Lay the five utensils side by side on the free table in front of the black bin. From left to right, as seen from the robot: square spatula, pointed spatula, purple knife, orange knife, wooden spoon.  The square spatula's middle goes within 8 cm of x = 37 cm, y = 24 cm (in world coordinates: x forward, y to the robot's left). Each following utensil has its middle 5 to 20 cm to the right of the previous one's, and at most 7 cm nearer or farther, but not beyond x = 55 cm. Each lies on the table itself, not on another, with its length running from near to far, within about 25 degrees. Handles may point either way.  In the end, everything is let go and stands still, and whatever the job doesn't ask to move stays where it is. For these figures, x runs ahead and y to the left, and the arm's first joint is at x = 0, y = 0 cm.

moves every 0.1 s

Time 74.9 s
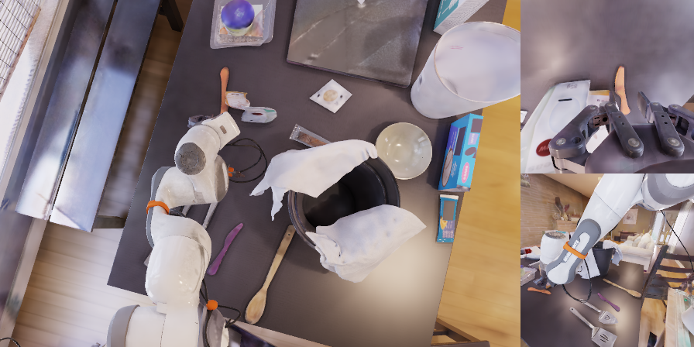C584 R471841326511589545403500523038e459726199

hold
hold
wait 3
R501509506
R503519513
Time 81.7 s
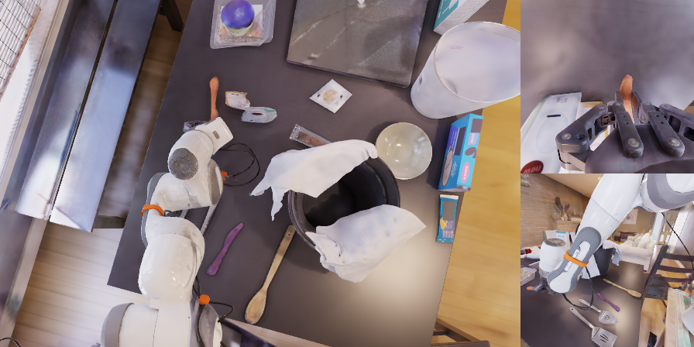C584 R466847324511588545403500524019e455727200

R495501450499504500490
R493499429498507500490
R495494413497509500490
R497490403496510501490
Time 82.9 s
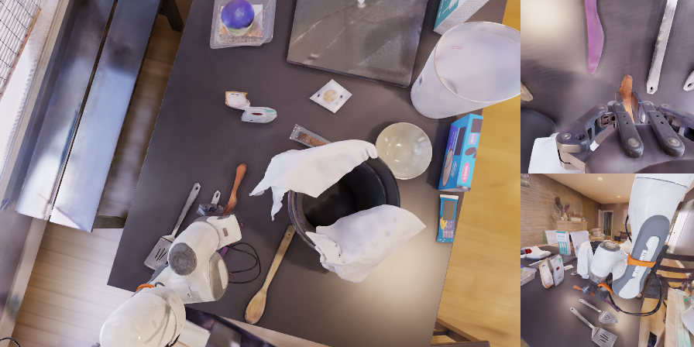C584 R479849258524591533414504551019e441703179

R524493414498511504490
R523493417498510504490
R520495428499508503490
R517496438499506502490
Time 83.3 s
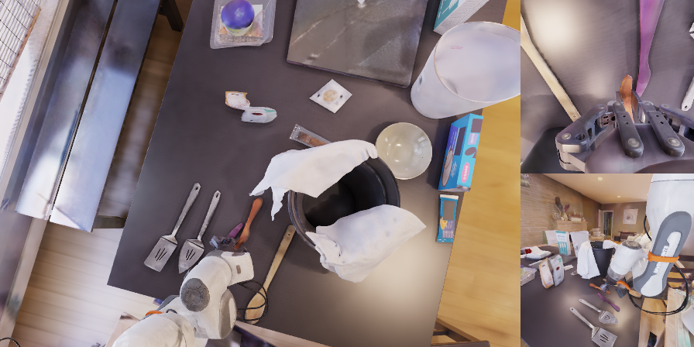C584 R487849235525593528420503560019e444698174

R512499453500503501490
R510501464
R508503475
R509506482
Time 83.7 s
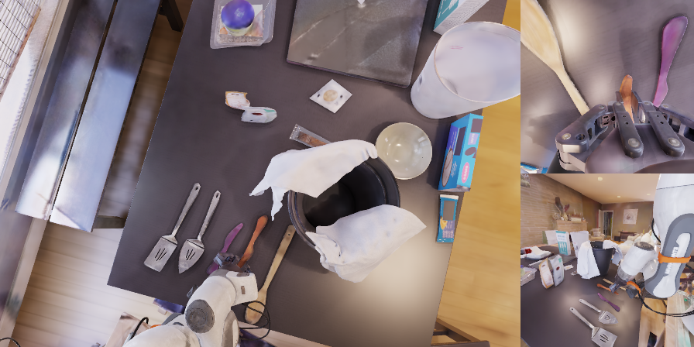C584 R489850225525593528422502562019e445697173

R508507490
R506509494
R505509497
R504508499
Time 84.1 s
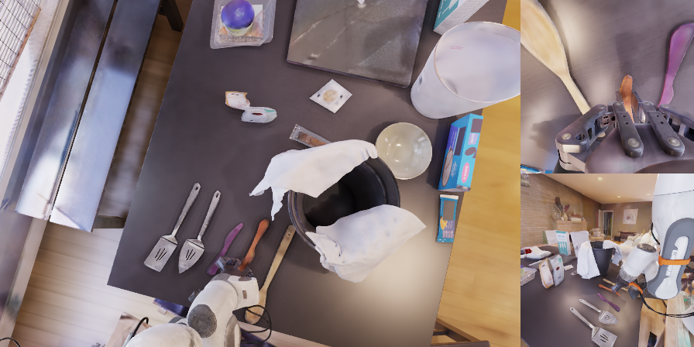C584 R490852223524593528422502563019e446699175

R504506500499498499516
R504504501499498499516
R504502502499498500516
R504502503500499500509
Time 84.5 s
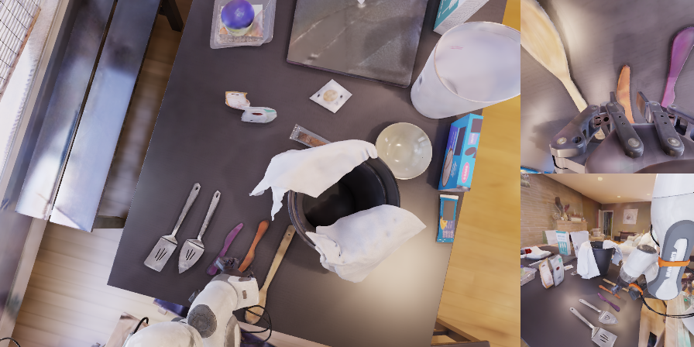C584 R490853222524593528422502562035e446699176

R504502502
R504501502
R503501501
hold
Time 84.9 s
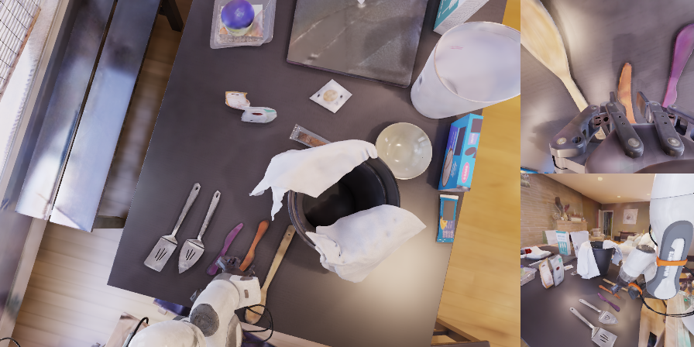C584 R491853223524593528422502562036e448700177

hold
hold
hold
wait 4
R498486497
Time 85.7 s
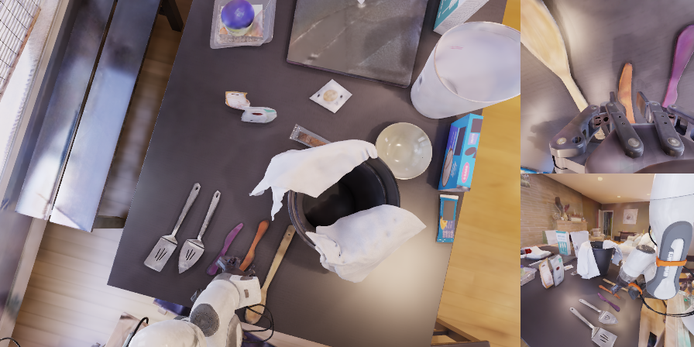C584 R491853223524593528421502561036e448700177

R497473494
R495465492497500502500
R490463488494501506500
R484470487493501509500
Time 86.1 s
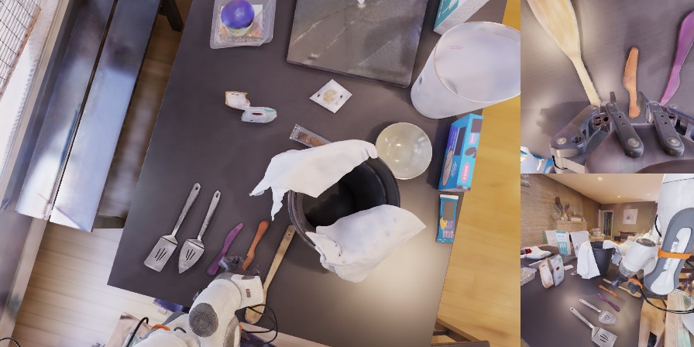C584 R494846223528592527421506561036e446695170

R481477487494501511500
R480485487495501511500
R482491487495501510500
R483494489495501509500
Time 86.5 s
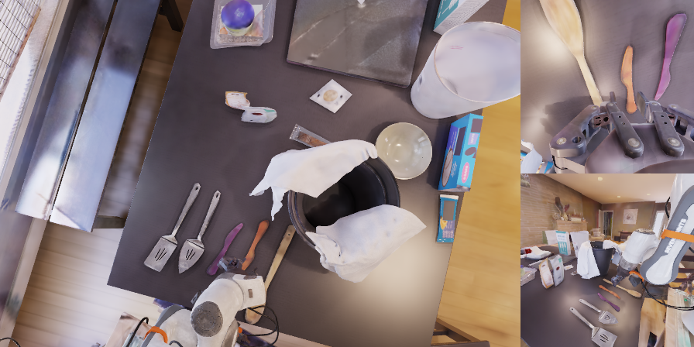C584 R493839222523595522421505561036e449688156

R485496490496501508500
R486496492496501507500
R487497492496501507500
R487497493496500507500
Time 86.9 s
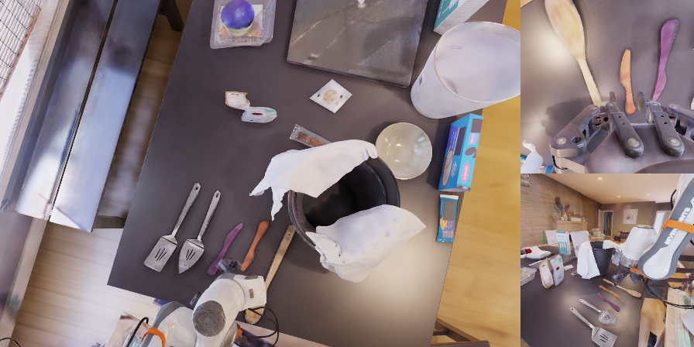C584 R492836221520596520421504561036e449686150

R488497494495500507500
R489496495495501507500
R490495497495501507500
R491486498493501509540
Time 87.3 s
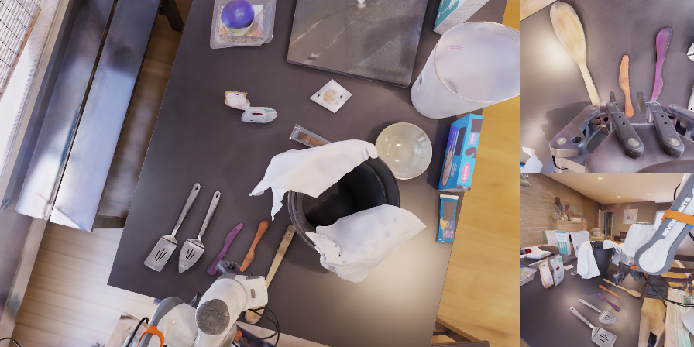C584 R491835219516597517421503561036e448685147

R492478498490501510540
R493461500488501512540
R493447503486501513540
R494455504490500510530
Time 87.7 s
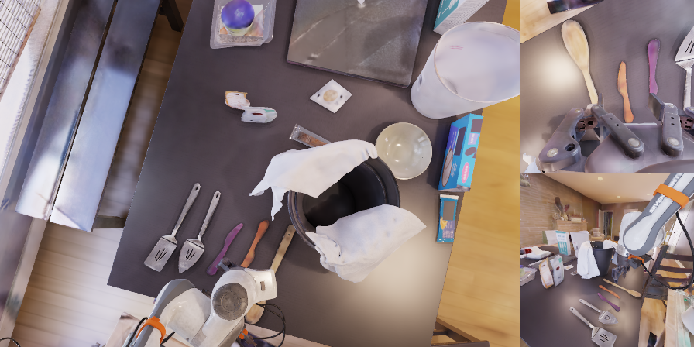C584 R490827218504600503421501561072e442685141

R494469504495500506521
R492485501498500504511
R490495498499501503500
R490498498499501503500
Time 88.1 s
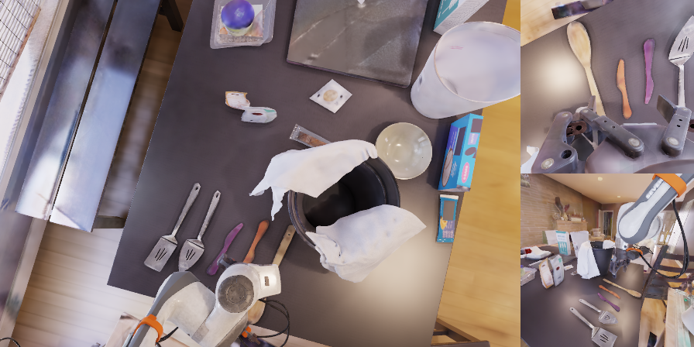C584 R491821219502600500421502561088e437685139

R490498499499501503500
R492497500
R495497501
R498497501
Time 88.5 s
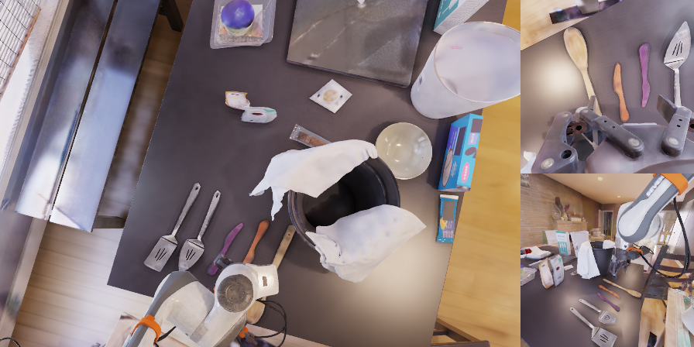C584 R488821218500600500421500561088e437685138

R500498501
hold
hold
hold
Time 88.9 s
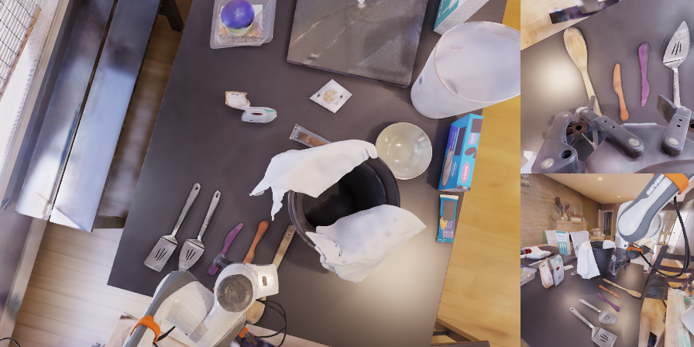C584 R488821219500600500421500561088e436685138

hold
hold
hold
hold
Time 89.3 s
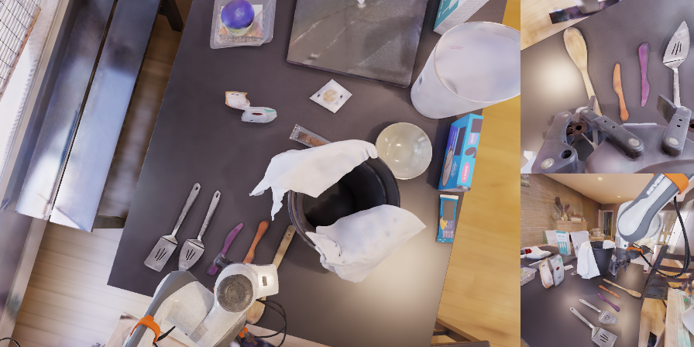C584 R488821219500600500421500561088e436685138

hold
hold
hold
hold
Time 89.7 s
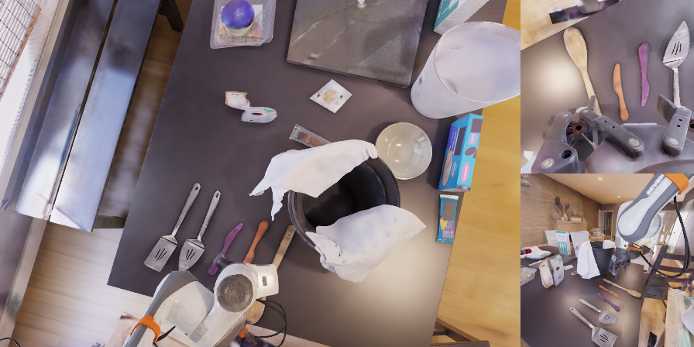C584 R488821219500600500421500561088e436685138

hold
hold
hold
hold
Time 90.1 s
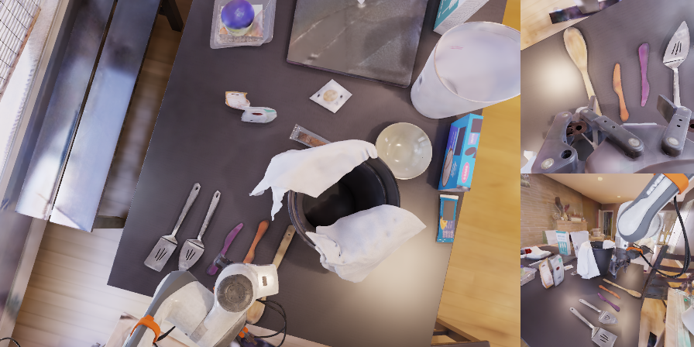C584 R488821219500600500421500561088e436685138

done
